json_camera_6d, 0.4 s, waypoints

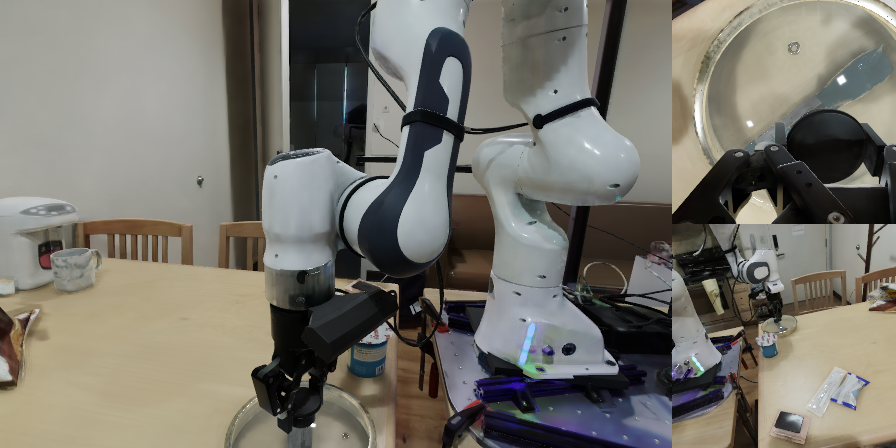R -48 255 467, -2 97 22, -63 16 -76, 55. Camera 420, 2 -97 -23
{"arm": {"position": [-0.048, 0.255, 0.467], "rotation": [0.780, 0.152, -0.607, -0.626, 0.163, -0.763], "gripper": 0.055}}

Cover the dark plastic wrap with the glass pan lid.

{"arm": {"position": [-0.049, 0.256, 0.468], "rotation": [0.783, 0.153, -0.603, -0.622, 0.164, -0.766], "gripper": 0.015}}
